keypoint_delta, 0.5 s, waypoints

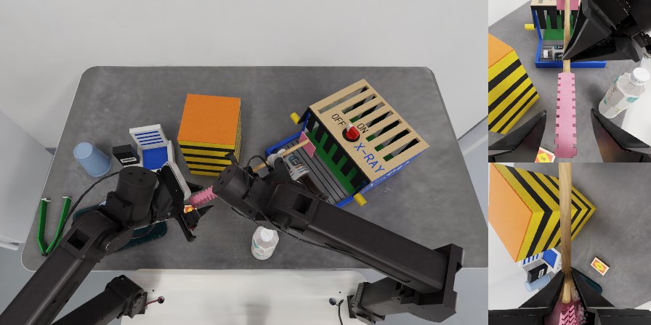R -21 629 252, -30 77 57, 40 64 -66, 9. L -94 634 211, 67 64 38, 50 -1 -86, 49. Camera 893, 0 90 43, 100 0 0

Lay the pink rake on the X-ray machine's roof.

R500500500502506493495494505 L466468478502500498497499505
